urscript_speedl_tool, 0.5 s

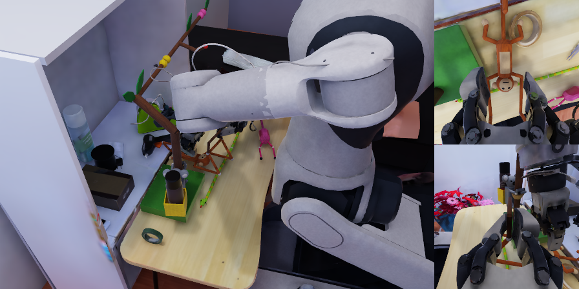R 7 802 900, -52 -16 -84, -85 -1 53, 8. L -87 875 918, -13 96 26, 51 -16 85, 55. Camera 957, 0 69 73, 100 0 0

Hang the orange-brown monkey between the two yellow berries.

speedl(in_tool([0.000, 0.000, 0.000, 0.00, 0.00, 0.00]), a=5) # right
rq_move(255) # right
speedl(in_tool([0.002, -0.002, 0.073, 0.02, 0.00, 0.02]), a=5) # left
rq_move(143) # left
